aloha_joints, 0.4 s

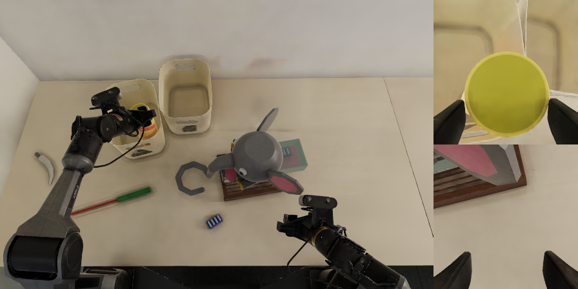R joints 52 45 -25 -21 48 64, 156 -200 145, 47 14 -87, -3 -98 -17, 57. L joints -5 92 -74 -9 39 -13, 426 246 222, 58 -13 -80, 18 -94 28, 68. Camera 21 8 915, 42 1 -91, 0 -100 -1
[-0.095, 1.611, -1.283, -0.165, 0.687, -0.225, 0.71, 0.900, 0.778, -0.434, -0.368, 0.845, 1.119, 0.60]

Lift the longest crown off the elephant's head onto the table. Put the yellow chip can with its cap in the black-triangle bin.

[-0.126, 1.659, -1.330, -0.078, 0.753, -0.291, 0.47, 0.900, 0.778, -0.434, -0.368, 0.845, 1.119, 0.59]
